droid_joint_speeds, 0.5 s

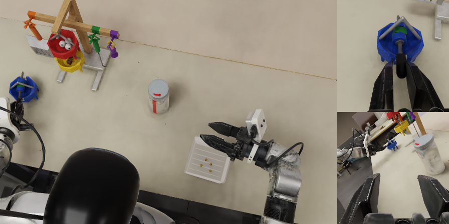R joints -20 -56 -5 4 60 42 74, 258 -139 152, 20 98 -10, 82 -22 -54, 44. L joints 37 78 4 -17 -83 -11 19, 249 337 55, 84 21 -50, 25 -97 1, 11. Camera -22 -115 992, 34 8 -94, 24 -97 0

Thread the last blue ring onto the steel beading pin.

[0.00, 0.00, 0.00, 0.00, 0.00, 0.00, 0.00, 0.46, -0.11, -0.05, -0.12, 0.07, 0.05, 0.00, -0.02, 1.00]
